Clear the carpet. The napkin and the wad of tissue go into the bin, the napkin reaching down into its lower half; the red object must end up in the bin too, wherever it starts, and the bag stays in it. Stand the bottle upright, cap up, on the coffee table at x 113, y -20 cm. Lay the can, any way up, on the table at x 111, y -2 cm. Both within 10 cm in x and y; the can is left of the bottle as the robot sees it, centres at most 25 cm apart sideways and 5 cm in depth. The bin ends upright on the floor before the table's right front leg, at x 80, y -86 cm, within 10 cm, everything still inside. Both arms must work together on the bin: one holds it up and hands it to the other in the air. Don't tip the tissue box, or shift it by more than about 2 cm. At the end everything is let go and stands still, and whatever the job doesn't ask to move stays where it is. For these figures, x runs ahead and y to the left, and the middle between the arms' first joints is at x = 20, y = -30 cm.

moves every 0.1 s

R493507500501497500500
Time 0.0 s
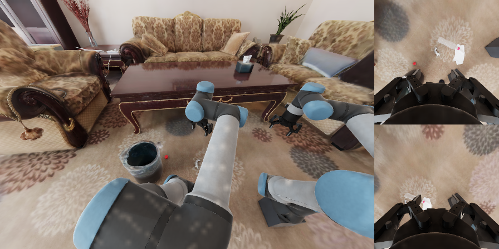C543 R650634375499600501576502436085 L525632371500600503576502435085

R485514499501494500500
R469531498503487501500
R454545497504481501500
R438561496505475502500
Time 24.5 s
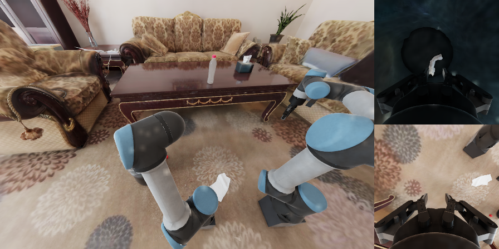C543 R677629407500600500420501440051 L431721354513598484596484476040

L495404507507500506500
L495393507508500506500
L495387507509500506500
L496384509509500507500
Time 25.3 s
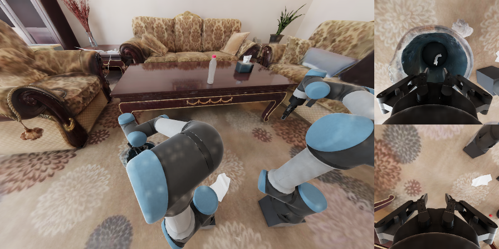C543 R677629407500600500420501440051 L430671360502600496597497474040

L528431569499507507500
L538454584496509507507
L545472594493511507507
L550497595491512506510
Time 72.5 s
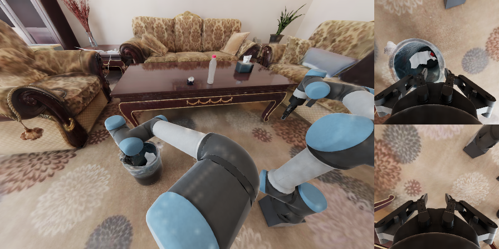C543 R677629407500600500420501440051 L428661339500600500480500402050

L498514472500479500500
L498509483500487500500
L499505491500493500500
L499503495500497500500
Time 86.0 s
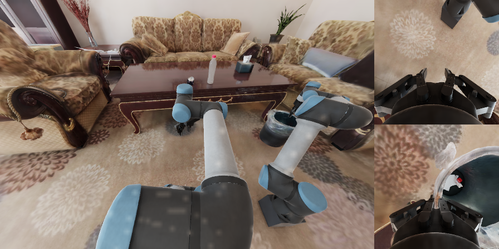C543 R743667460500600500420500440006 L503639376500600500420500440051

R525549505
R513542503
R507535501
R503524500
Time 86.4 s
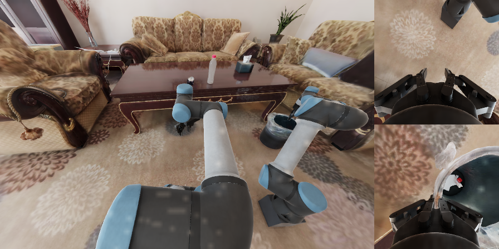C543 R748677461500600500420500440006 L503639376500600500420500440051

R501516499
R500510498
R500507498
R500505498
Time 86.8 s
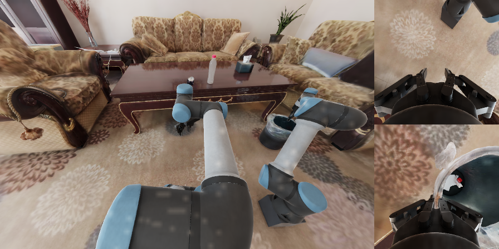C543 R748680461500600500420500440006 L503639376500600500420500440051

R500504498
R500503498
R500502499
hold
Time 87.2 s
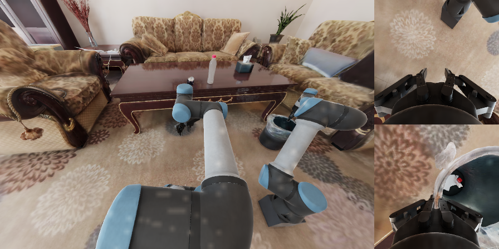C543 R748680461500600500420500440006 L503639376500600500420500440051

hold
hold
hold
R500499500500500500540
R500498500500500500540
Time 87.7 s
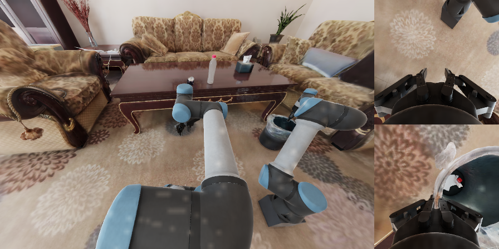C543 R748681461500600499420500440006 L503639376500600500420500440051

R500498500500500500540
R500498500500500500540
R500490501501500500539
R500481501501500500524
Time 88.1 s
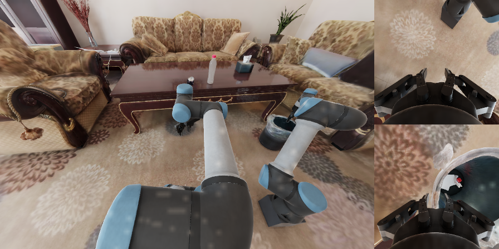C543 R748680461500600499420499440044 L503639376500600500420500440051

R500461501501500500509
R500442501501500500506
R497424498501500500508
R493412495501500499506
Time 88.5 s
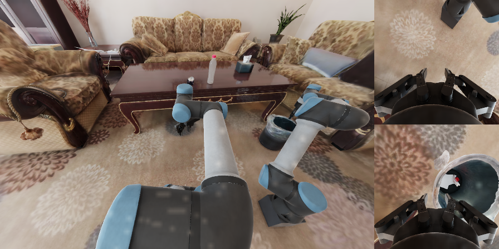C543 R748669461499600499420499440051 L503639376500600500420500440051

R485416489500500499518
R477423484500500499518
R472438480500500499527
R469449479501500500524
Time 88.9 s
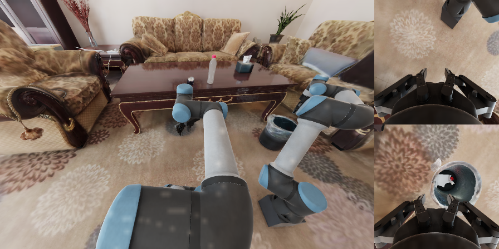C543 R745653458500600499420499440063 L503639376500600500420500440051

R472463481501500500522
R476473484501500500516
R482482489500500500509
R488489494
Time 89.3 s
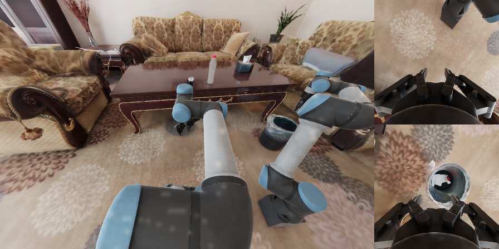C543 R738644453500600500420500440084 L503639376500600500420500440051

R492493497
R495496498
R496497499
R497498499
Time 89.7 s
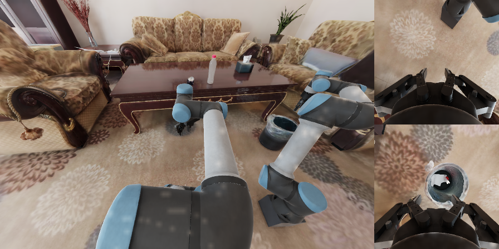C543 R737644453500600499420499440085 L503639376500600500420500440051

R497498500
R498499500
hold
hold
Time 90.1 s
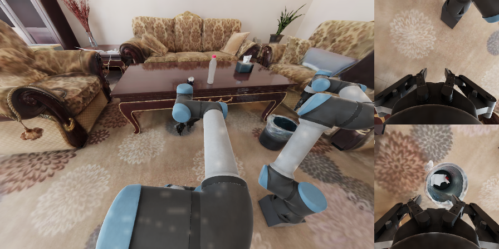C543 R737643452500600499420500440085 L503639376500600500420500440051

hold
hold
hold
hold
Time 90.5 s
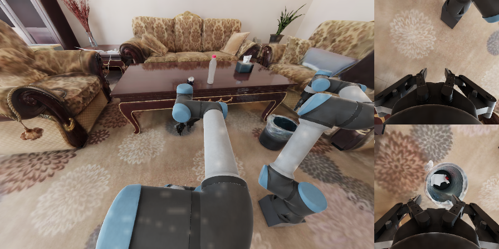C543 R737643452500600499420500440085 L503639376500600500420500440051

hold
hold
hold
hold
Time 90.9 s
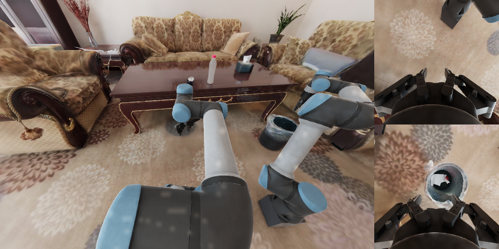C543 R737643452500600499420500440085 L503639376500600500420500440051

hold
hold
hold
hold
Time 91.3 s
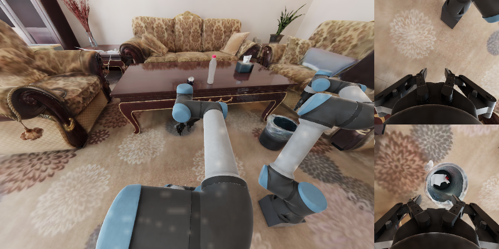C543 R737643452500600499420500440085 L503639376500600500420500440051

done
